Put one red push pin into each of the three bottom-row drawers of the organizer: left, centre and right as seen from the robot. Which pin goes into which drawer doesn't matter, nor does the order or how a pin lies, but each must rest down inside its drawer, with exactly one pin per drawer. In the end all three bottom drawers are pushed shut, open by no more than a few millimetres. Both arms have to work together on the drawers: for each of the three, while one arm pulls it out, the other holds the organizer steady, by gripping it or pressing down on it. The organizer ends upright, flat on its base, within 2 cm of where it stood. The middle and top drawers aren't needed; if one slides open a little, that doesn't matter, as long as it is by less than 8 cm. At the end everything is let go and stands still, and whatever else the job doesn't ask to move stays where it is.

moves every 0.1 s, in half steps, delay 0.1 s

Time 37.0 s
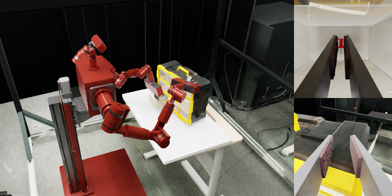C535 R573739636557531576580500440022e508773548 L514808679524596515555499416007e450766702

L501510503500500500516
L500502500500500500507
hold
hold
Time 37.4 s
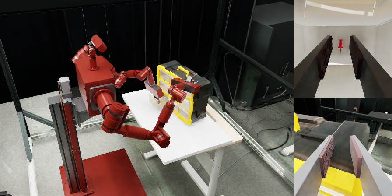C535 R573739636557531576580500440022e508773548 L514810680524596515555500417023e450766704

hold
L494474498
L490446494
L487418490
L484402487
L463426474499504504500
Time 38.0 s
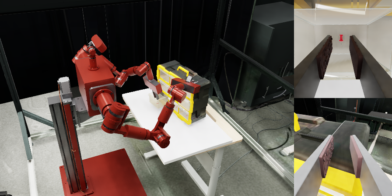C535 R573739636557531576580500440022e508773549 L512797678524596515555500417023e452762702

Re488504513 L441456464495508507500e510480496
Re487506516 L432506460494514510500e494510509
L431542462496518511500
L464560481499514502500
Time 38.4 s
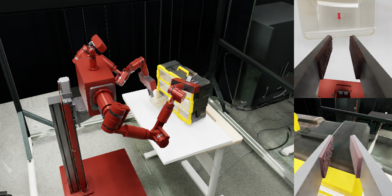C535 R573739636557531576580500440022e507773550 L500791671520597510549499413023e453760701

L501560503504510491500
R498506499 L534540527512506477500
R498512499 L554518537518502466500
R499512497 L571512548522500457500
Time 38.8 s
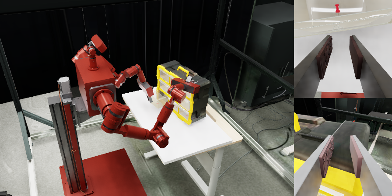C535 R572739636558530576580500440022e507774550 L502801673531594514543499410023e447769706

R501510498e486508509 L583512557525500450500
R500508500e486506514 L577512555524500451500e429584484
R498506499 L566514546520498456500
R500498500 L545510533514498471500
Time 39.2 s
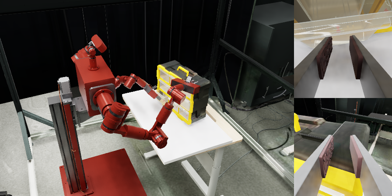C535 R572739636558529576580500440022e505774551 L519803683561574528543499410023e438779708

R502492501 L528506522509500482500
R502494501 L510502506504500491500e472526478
L494502498e473528465
L493502495
